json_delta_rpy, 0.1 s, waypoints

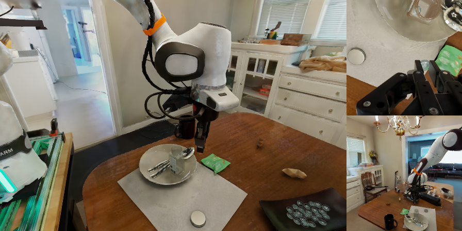R 532 -156 145, -3 4 -100, 67 74 1, 17. Camera 285 -527 485, 34 82 -46, 92 -39 -2

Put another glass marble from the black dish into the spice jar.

{"arm": {"position": {"x": -44.2, "y": 44.1, "z": 19.5}, "rotation": {"roll": -1.2, "pitch": -1.3, "yaw": -1.0}, "grip": 0.00}}
